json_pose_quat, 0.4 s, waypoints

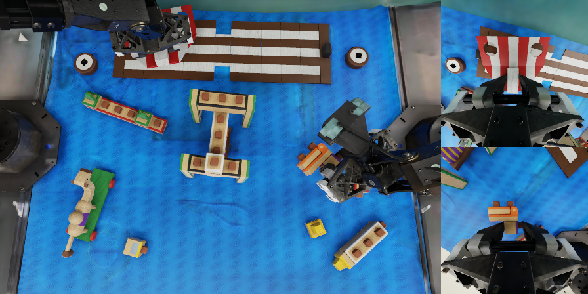R -41 -223 62, 21 19 -96, 68 -73 0, 42. L 211 143 73, 28 2 -96, 19 -98 4, 28. Camera -138 9 678, 20 0 -98, 1 -100 0
{"right": {"position": [-0.041, -0.223, 0.062], "rotation": [0.051, -0.920, -0.364, -0.133], "gripper": 0.042}, "left": {"position": [0.211, 0.143, 0.073], "rotation": [0.006, 0.985, 0.097, 0.139], "gripper": 0.028}}

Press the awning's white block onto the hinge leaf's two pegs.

{"right": {"position": [-0.032, -0.175, 0.130], "rotation": [0.010, -0.801, -0.535, -0.270], "gripper": 0.000}, "left": {"position": [0.159, 0.133, 0.146], "rotation": [0.171, 0.944, 0.277, 0.056], "gripper": 0.000}}
